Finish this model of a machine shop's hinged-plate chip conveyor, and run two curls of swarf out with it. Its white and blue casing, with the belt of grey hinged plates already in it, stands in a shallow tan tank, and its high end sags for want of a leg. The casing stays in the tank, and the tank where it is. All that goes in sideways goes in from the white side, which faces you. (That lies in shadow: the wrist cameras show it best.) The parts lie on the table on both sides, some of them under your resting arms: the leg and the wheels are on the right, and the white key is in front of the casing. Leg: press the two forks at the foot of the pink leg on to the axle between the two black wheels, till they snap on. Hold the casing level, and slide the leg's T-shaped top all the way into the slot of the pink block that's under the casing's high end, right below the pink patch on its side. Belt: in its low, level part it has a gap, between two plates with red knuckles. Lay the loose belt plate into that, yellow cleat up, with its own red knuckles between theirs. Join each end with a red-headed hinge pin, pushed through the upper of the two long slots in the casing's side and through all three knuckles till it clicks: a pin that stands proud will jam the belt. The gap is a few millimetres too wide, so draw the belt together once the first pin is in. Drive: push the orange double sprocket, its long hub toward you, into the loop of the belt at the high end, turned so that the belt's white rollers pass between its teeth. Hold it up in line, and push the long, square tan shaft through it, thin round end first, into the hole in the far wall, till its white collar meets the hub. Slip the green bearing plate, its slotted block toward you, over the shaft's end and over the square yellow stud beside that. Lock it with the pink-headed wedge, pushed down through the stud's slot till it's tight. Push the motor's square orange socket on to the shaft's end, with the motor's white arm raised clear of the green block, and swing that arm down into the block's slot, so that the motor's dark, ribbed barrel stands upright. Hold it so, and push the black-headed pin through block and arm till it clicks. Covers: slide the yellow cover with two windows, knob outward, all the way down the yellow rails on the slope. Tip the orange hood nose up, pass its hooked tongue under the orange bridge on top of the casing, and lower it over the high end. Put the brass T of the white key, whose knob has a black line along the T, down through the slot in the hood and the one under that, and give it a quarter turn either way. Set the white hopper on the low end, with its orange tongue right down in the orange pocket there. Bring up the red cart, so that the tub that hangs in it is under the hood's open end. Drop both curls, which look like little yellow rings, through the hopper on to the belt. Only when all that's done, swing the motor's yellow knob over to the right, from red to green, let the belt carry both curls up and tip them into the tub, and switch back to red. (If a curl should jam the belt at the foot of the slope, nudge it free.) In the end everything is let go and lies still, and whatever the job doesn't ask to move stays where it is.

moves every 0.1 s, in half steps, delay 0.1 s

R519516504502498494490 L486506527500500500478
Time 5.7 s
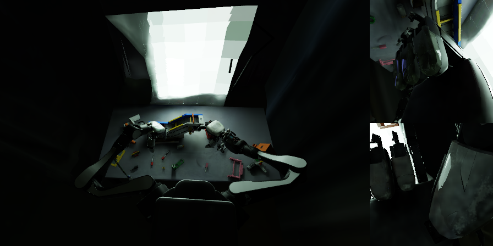C558 R537759390428569493536528411095 L469756376530584454551527582095

R541534507503494485490 L472512551501502498478
R556546510502496480494 L463514567501500498485
R544532511500500486500 L475508546501498498494
R542530510501498488489 L478508546501498498475
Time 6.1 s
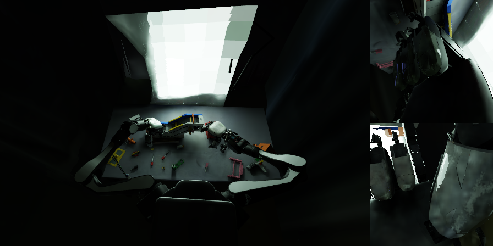C558 R544765390435576491542525413088 L463758386530584455551526582076

R549534510503494485489 L472512554501502498476
R561544514501494481492 L466516566501500498485
R542530510499498487500 L476510544501496498495
R542528510501498488489 L477510543501496498475
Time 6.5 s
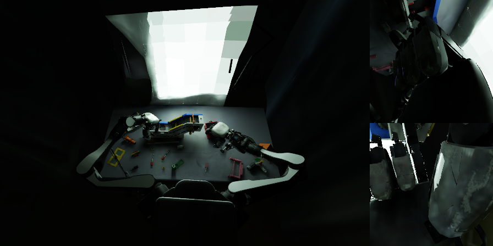C558 R553771392443582490548522415078 L457761396531584456551525582052

R548532509501492484490 L473516552503500500475
R558540511501492481493 L466518566503498500484
R542526513501498488500 L477512543500498500495
R542524510501496488489 L479512541501498498475
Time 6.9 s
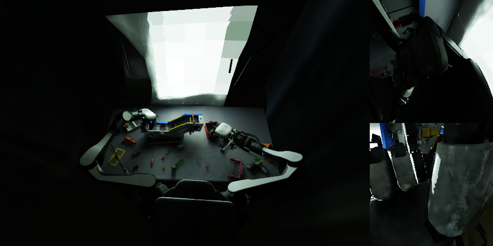C558 R561777394452587488554519418068 L452763405532585457551523583028

R548530509500490486489 L473518552503500500475
R560536512501490481493 L465522564503496500486
R542524513501496488500 L476514542
R544524511499496487489 L492506514
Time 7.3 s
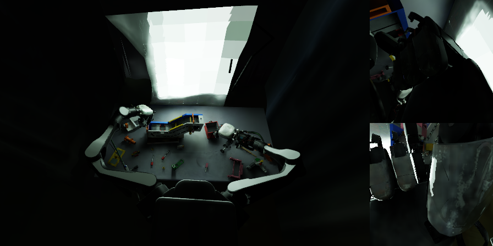C558 R570782396462591486560514421058 L446766415532586460550521584000

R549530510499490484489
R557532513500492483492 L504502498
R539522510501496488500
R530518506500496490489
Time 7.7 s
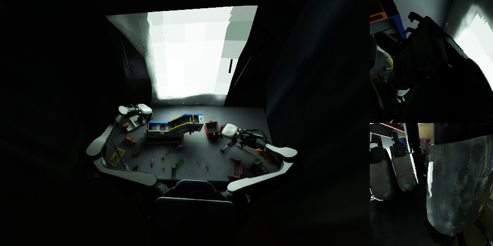C558 R579787398471595485566508425048 L446766415533585460550521584000

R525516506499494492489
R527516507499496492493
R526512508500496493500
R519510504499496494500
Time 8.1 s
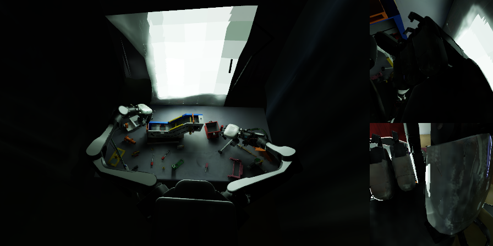C558 R583789399477596483569503428038 L446766415532585459550521584000

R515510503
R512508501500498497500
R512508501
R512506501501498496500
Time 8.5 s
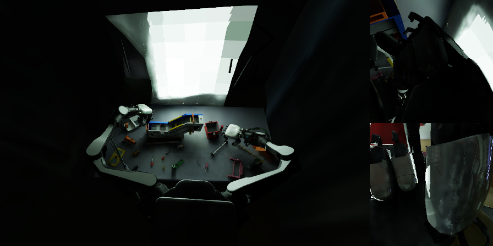C558 R585791399479596482570502429038 L446766415532585459550521584000

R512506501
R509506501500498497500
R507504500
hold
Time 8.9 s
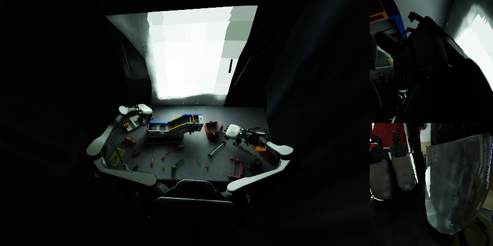C558 R587792400482597482571500430038 L446766415532585459550521584000

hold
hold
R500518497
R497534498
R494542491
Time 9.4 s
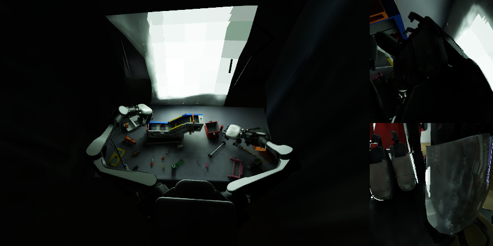C558 R587794400482597483571501429038 L446766415532585459550521584000

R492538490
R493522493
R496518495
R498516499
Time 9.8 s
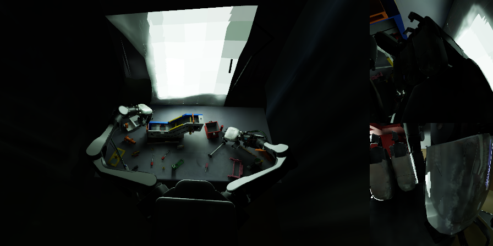C558 R586799399481597482571501430038 L446766415532585459550521584000

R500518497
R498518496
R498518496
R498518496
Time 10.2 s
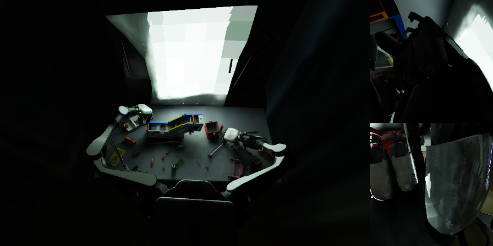C558 R586802399482597482571500430038 L446766415532585459550521584000

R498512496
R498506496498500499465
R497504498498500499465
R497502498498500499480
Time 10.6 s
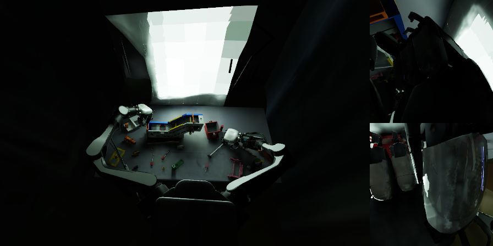C558 R586803398482597482571500430005 L446766415532585459550521584000

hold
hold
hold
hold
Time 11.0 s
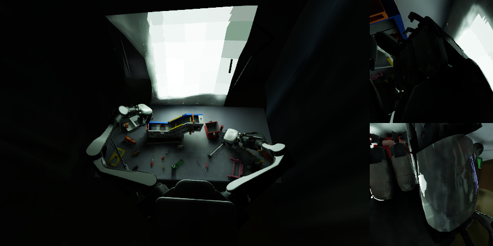C558 R586803399482597481571499430000 L446766415532585459550521584000

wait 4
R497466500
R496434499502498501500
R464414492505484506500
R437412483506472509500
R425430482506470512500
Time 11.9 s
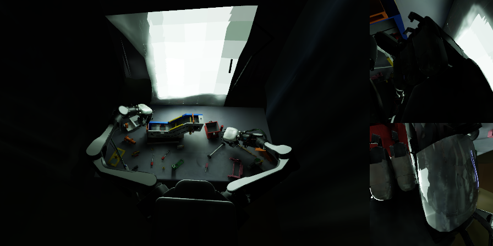C558 R581792395485596478578498438000 L446766415532585459550521584000

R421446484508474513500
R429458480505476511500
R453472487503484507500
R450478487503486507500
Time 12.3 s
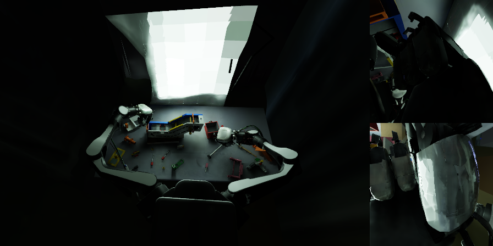C558 R567784391482596478587506452000 L446766415532585459550521584000

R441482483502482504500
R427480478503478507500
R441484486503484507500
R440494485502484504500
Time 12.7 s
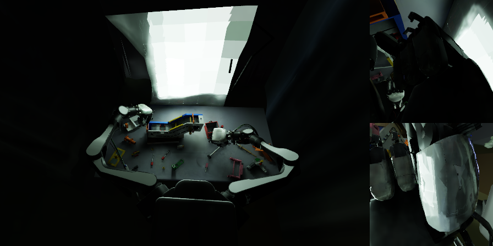C558 R557781388482596477592508462000 L446766415532585459550521584000

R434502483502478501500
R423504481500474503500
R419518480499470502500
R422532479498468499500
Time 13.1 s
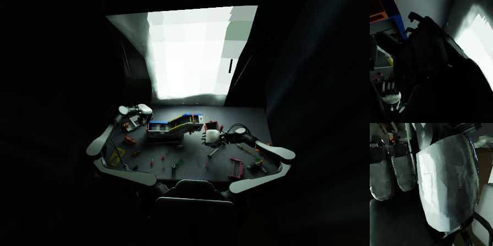C558 R546783385487596476597507476000 L446766415532585459550521584000

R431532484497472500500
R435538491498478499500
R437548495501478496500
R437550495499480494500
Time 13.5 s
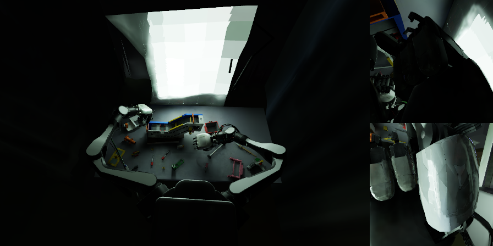C558 R535790383494597475600505493000 L446766415532585459550521584000

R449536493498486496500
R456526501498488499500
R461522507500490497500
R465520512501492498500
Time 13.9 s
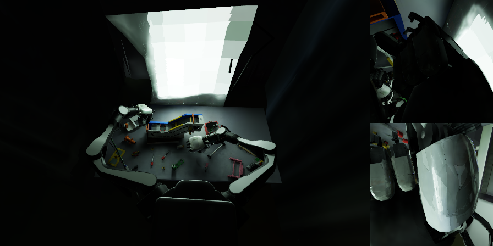C558 R528796383499596473600501501000 L446766415532585459550521584000

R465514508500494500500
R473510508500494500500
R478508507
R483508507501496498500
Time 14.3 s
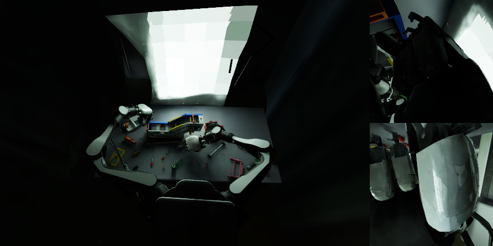C558 R523798384500597474600501505000 L446766415532585459550521584000

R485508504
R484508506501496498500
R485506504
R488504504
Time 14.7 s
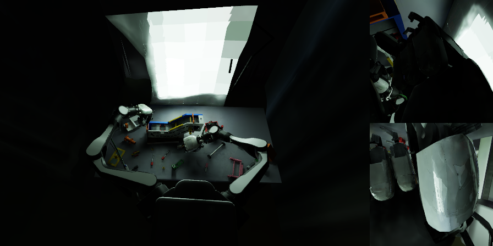C558 R520799385502597475600500507000 L446766415532585459550521584000

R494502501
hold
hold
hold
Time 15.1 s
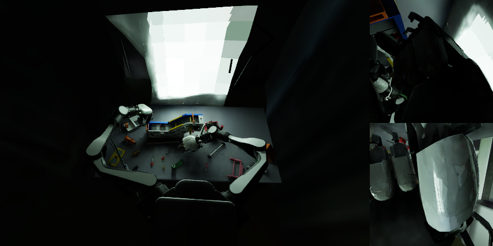C558 R520800385502597475600500507000 L446766415532585459550521584000

R530496492500510503514
R557490481501522506508
R571492479500524503506
R583494490500528500508
R585488501502536501508
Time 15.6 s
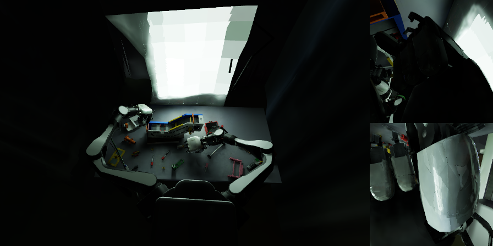C558 R528797383493597476600505493003 L446766415532585459550521584000

R583486514502540501511
R582488526501540498510
R574488530500538497513
R565486529500538497511
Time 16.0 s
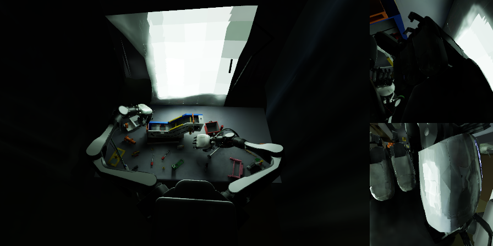C558 R540794387485597479594507467010 L446766415532585459550521584000

R565490519500538497513
R571494510498538496511
R573500500496534492513
R567500495496530492511
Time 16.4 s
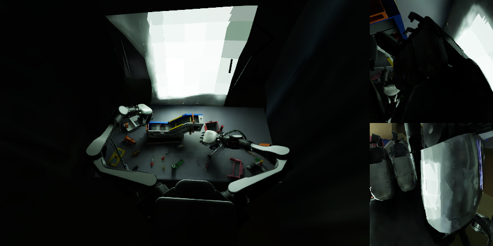C558 R552793391481597482583506444019 L446766415532585459550521584000

R553500493495524494509
R532500493496512495506
R525498496498510496510
R523498494498512499509
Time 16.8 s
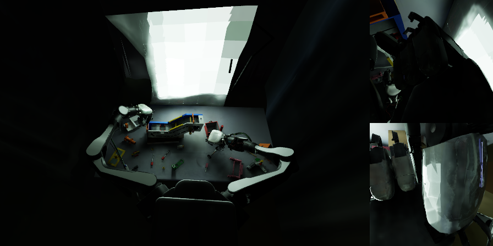C558 R559792391481597482575503434024 L446766415532585459550521584000

R523498494498510499508
R526500494498508496506
R522500496498508496505
R518500495498510496505
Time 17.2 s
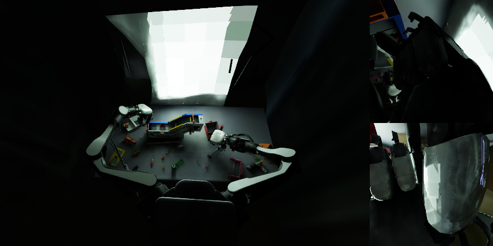C558 R562792390481597483571501430027 L446766415532585459550521584000

R518500495498510499505
R516500494498506499505
R511500495
R504500498
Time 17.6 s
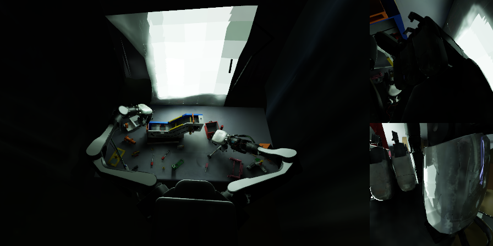C558 R565792390481597483568500426028 L446766415532585459550521584000

R501500498
hold
R499518494
R496532492
R493540485
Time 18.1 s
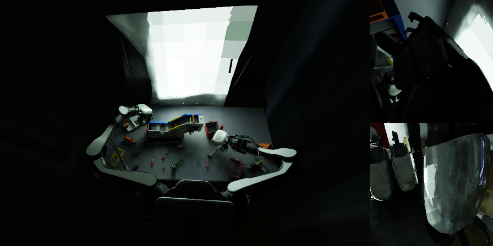C558 R565794389482597484567501426028 L446766415532585459550521584000

R492536487
R496522492
R496518495
R497516498
